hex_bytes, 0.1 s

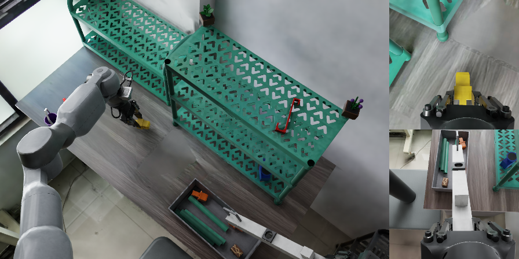R 338 1019 85, -30 93 22, 57 -1 82, 34. L -218 1279 640, 32 95 -5, -22 2 -98, 32. Camera 1320, 0 90 43, 100 0 0

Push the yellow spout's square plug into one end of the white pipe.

89580A8687E0855826FFF83F84378D7DF7FA843FFF
